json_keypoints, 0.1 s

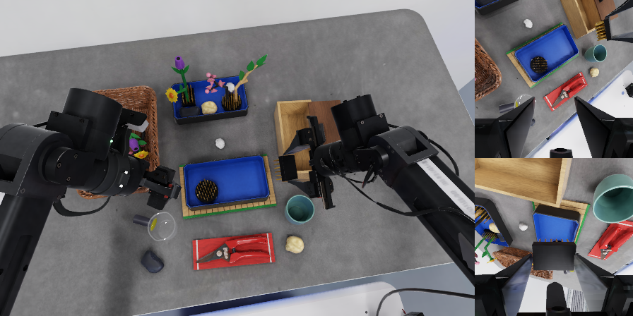R 348 -135 161, 21 52 -83, -97 -2 -26, 52. L 318 103 245, 7 -42 -90, -51 -80 33, 53. Camera 161 0 743, 36 -5 -93, -13 -99 0
{"right": {"points": [322.5, -197.9, 260.1, 382.6, -134.6, 170.2, 313.0, -136.1, 151.5]}, "left": {"points": [310.1, 154.0, 353.5, 299.6, 74.6, 257.0, 336.4, 132.4, 232.8]}}

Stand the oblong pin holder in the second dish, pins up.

{"right": {"points": [303.9, -195.2, 263.5, 349.0, -112.8, 187.1, 319.2, -113.3, 175.7]}, "left": {"points": [295.0, 174.0, 362.7, 285.6, 80.4, 280.1, 324.2, 131.8, 248.5]}}
